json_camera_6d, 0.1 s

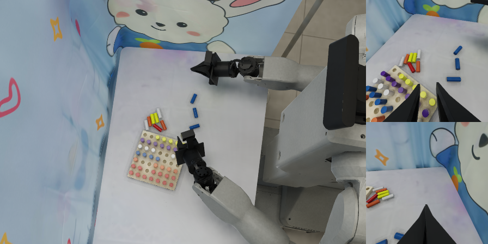R 41 -196 1347, -91 -5 42, 17 -95 26, 0. L -3 57 1299, -33 -60 73, 94 -30 17, 24. Camera 1399, 0 -25 -97
{"right": {"position": [0.041, -0.196, 1.347], "rotation": [-0.382, -0.309, -0.871, 0.170, -0.950, 0.262], "gripper": 0.000}, "left": {"position": [-0.003, 0.057, 1.299], "rotation": [-0.114, -0.743, -0.660, 0.938, -0.299, 0.175], "gripper": 0.024}}

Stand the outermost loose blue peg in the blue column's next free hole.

{"right": {"position": [0.041, -0.196, 1.347], "rotation": [-0.382, -0.308, -0.872, 0.170, -0.950, 0.261], "gripper": 0.000}, "left": {"position": [-0.008, 0.040, 1.306], "rotation": [-0.067, -0.766, -0.640, 0.961, -0.223, 0.165], "gripper": 0.025}}
